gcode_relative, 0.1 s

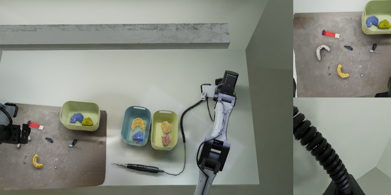R 661 -435 50, 65 -9 -75, 75 24 62, 10. L 275 351 318, 49 -2 -87, -1 -100 1, 98. Camera -113 -159 1545, 41 4 -91, 10 -100 0

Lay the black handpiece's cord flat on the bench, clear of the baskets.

T1 G91 G1 X0.0 Y0.0 Z0.0 A0.0 B0.0 C0.0 S4.5
